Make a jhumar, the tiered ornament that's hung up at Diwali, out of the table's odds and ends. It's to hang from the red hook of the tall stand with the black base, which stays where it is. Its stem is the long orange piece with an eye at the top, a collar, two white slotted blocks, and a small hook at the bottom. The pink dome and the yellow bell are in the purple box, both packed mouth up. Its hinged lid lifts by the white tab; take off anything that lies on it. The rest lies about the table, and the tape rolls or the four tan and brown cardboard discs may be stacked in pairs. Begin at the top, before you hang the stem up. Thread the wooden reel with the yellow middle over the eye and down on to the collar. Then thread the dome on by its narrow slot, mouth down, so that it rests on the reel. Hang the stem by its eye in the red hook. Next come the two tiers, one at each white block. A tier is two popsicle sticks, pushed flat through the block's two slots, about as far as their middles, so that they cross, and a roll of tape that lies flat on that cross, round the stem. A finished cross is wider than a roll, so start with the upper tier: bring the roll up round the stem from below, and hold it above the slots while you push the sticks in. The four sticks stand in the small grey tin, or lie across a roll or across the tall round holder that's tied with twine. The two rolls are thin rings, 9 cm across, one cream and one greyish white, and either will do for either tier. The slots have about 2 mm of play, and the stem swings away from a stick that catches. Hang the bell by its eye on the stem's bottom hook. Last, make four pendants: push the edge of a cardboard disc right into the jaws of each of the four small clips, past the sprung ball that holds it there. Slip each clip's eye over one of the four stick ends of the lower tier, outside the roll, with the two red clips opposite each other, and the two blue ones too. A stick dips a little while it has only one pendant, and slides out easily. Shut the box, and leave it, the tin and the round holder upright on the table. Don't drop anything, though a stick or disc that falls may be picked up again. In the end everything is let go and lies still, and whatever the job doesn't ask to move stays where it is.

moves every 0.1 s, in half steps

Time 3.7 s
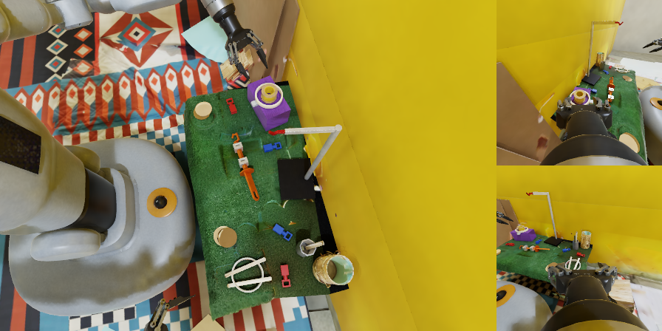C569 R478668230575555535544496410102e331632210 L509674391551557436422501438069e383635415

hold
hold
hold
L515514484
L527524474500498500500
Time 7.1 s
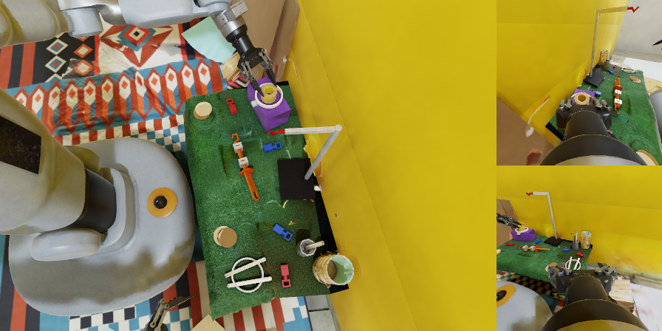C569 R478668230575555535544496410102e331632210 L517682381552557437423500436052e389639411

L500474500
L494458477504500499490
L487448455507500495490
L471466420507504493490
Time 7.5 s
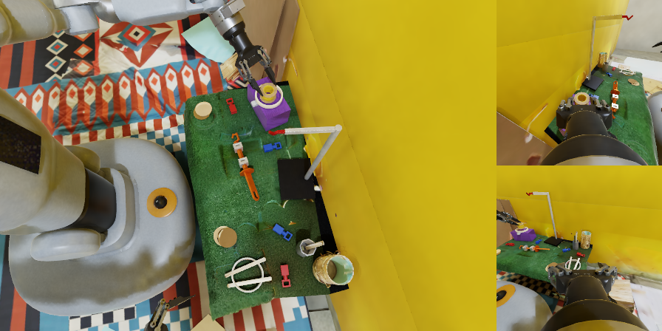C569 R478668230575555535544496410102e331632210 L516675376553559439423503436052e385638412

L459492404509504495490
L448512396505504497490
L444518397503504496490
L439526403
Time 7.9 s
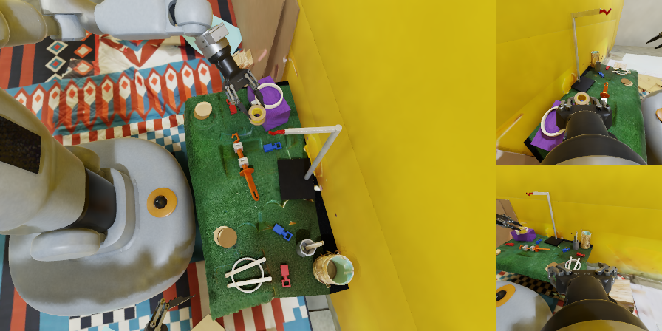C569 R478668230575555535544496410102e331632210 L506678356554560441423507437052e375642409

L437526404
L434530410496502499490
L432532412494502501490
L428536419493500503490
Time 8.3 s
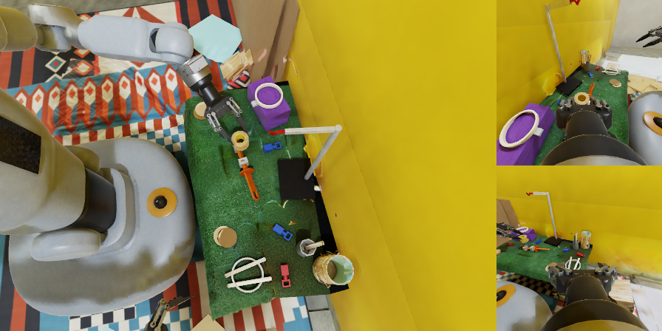C569 R478668230575555535544496410102e331632210 L493685339554558439422506437052e364646404

L426538421493500503490
L427544425495500505490
L429546427493500505490
L451544451495500503490
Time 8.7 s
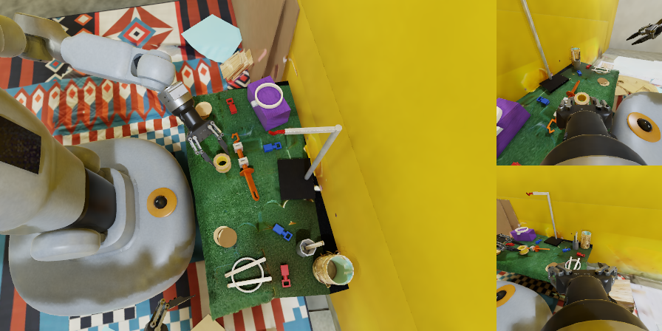C569 R478668230575555535544496410102e331632210 L480693325553557437423502437052e354649399

L472544473e485500493
L491538490e498500500
L492538497
L498530502
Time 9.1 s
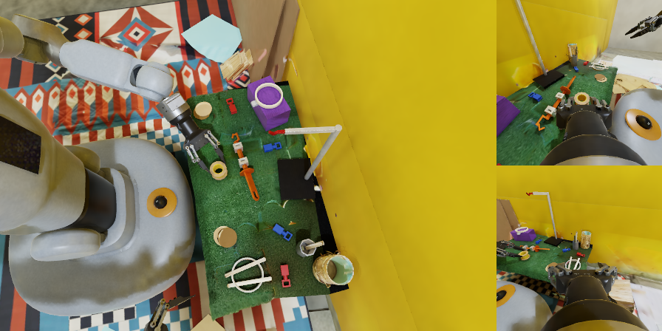C569 R478668230575555535544496410102e331632210 L478700323553557437423501437052e352649398

L498522500
L498512498
L498506498
hold
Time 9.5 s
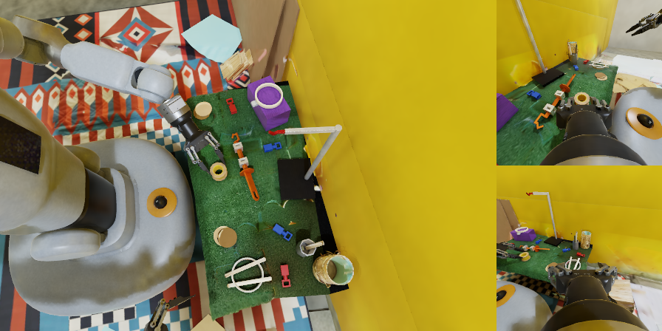C569 R478668230575555535544496410102e331632210 L478702323552558437423501437052e352649398

hold
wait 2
L500500500498500502540
L500500500498500502540
L502500502500500500540
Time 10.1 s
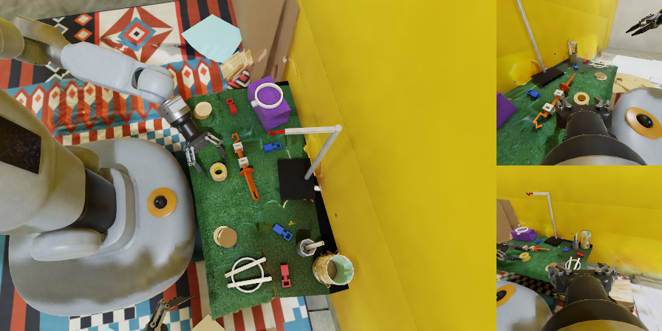C569 R478668230575555535544496410102e331632210 L478703323552557437423500436083e352649398

L502498500500500500525
L502498500500500500513
L500498500500500500506
hold
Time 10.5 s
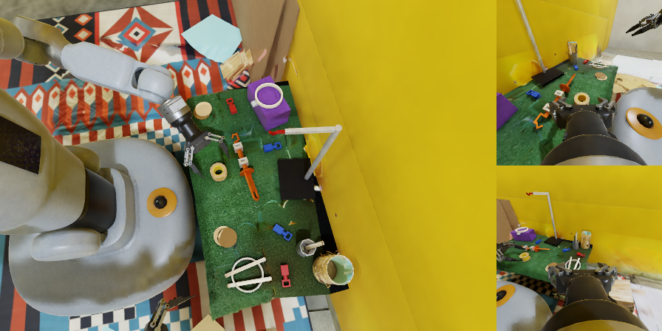C569 R478668230575555535544496410102e331632210 L478703323552557437423500437099e352649398

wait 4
L492492509
L487484518
L481470539498500500500
L477458555496500497500
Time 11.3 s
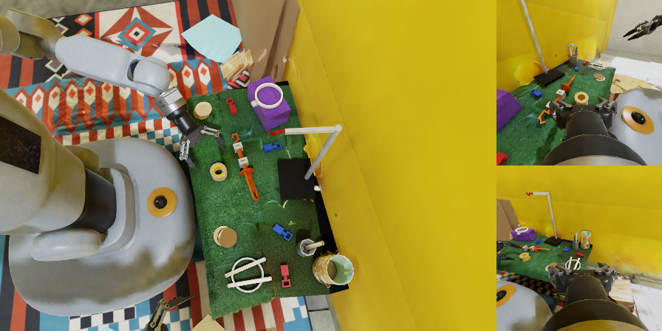C569 R478668230575555535544496410102e331632210 L475698328552556436423499437099e349646401

L501450579493500493500
L523444591489502490500
L547456607489496490500
L557464609487490492500
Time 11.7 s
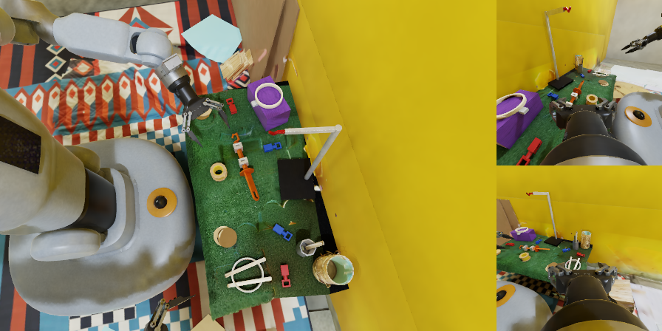C569 R478668230575555535544496410102e331632210 L479687345555546431423498437099e348640406

L561476608489482492500
L565484610491478492500
L563490606491474492500e513526480
L565494606493470491500e513530474
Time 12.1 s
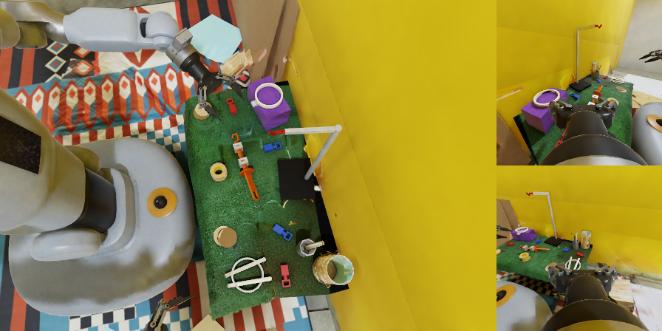C569 R478668230575555535544496410102e331632210 L492683366568538438433497425099e351643404

L564498604496464489500
L565502606498460489500
L549504581497468491500
L536504561499474494500
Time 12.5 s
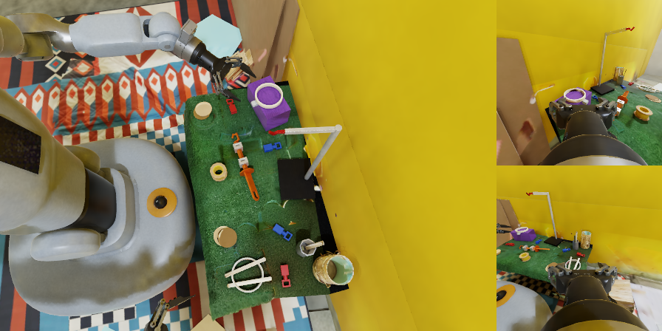C569 R478668230575555535544496410102e331632210 L504683384584532456454500411099e352648399

L519502532501486496500
L505500509
L501498504
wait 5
L524508492
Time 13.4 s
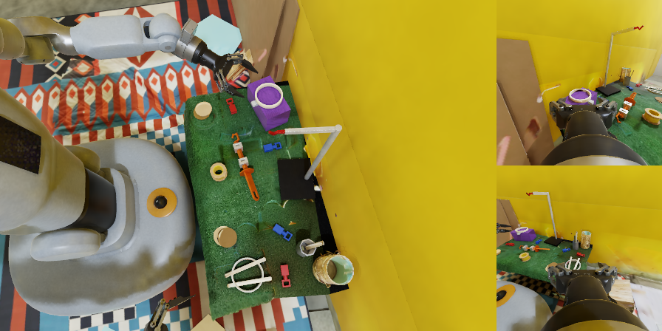C569 R478668230575555535544496410102e331632210 L506683387586531460457501410099e353650397

L541514485
L536514480
L529514485
L526514488
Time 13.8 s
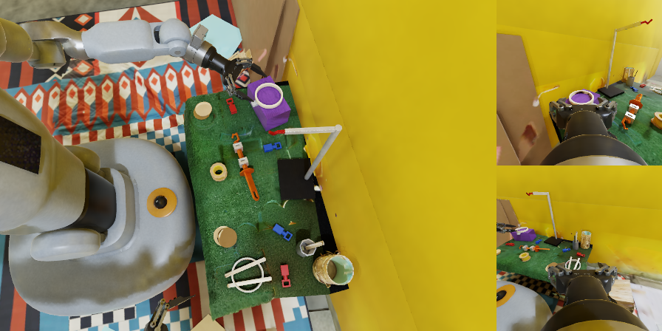C569 R478668230575555535544496410102e331632210 L513685384586531459457501410099e359653396

L522512488
L518510491
L513508492
L511508494
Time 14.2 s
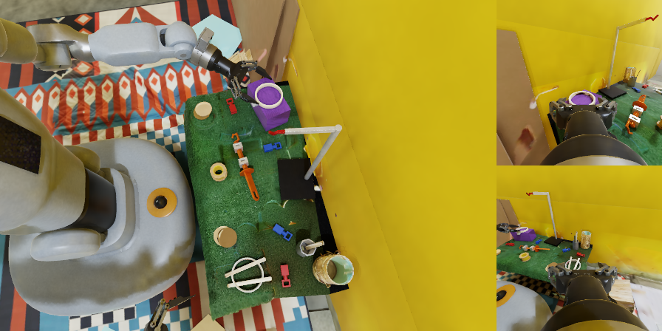C569 R478668230575555535544496410102e331632210 L517687383586531459457501410099e363654395

L510508491
L510508491
L510506491
L509506493
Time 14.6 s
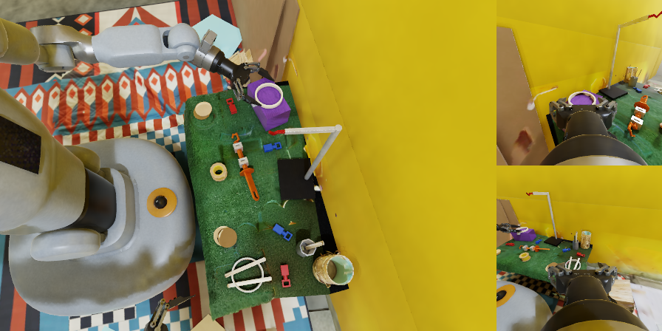C569 R478668230575555535544496410102e331632210 L519687382586531459457501410099e365655395

L505506495
L501506496
L501504496
L501502496
L500502498
L498502498
hold
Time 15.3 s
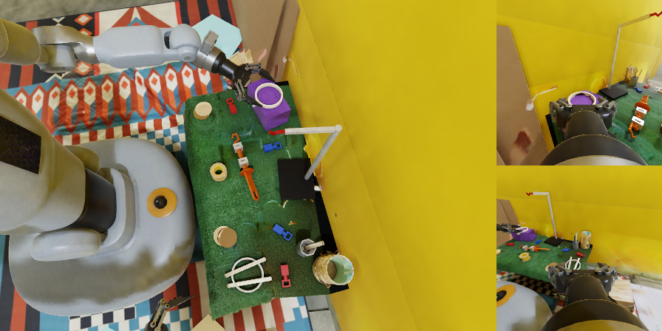C569 R478668230575555535544496410102e331632210 L519688382586531459457501410099e366655395

L500502498500500500492
L500502500500500500492
L500500500500500500484
L500500500500500500484
